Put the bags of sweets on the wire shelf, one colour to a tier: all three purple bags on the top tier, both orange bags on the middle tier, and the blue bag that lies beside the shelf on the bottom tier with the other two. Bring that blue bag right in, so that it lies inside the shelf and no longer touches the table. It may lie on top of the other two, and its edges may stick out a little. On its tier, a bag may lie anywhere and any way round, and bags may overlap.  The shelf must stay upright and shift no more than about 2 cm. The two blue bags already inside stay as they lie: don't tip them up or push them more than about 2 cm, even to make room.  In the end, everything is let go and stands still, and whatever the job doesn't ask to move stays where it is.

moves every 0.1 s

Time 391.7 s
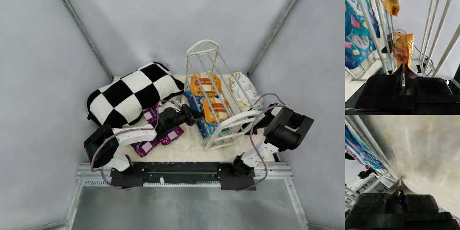C560 R591706333442581512575559470005 L537651338586506550508400499002

L508482504506497490498
L507484504506497490498
L504486502505498491498
L503488502505498492498
L500490502504498493498
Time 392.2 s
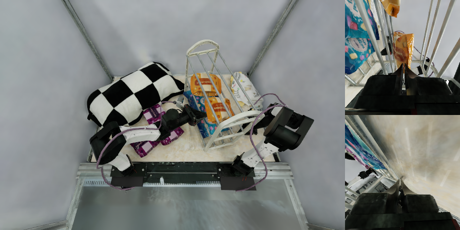C560 R591706333442581512575559470005 L539652339586503551505400497002

L499493501503498494498
L498495501503498495498
L497498500502498495498
L497499500502498496498
L496499500502498496526
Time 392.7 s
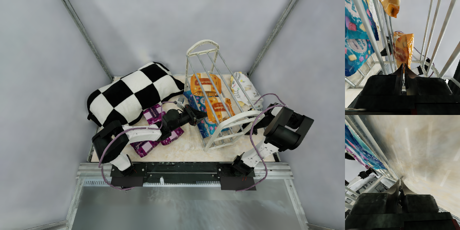C560 R591706333442581512575559470005 L540652339586501551503400496004

L496499499502498497526
L495501499501498498522
L496510499
L496512499498498502500
L496513499498498502500
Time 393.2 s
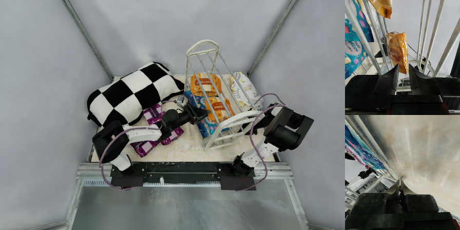C560 R591706333442581512575559470005 L540649339586495551499400493027

L496513499498499502500
L496513499498499502500
L497511500498499502500
L498509500498500502500
L500506500
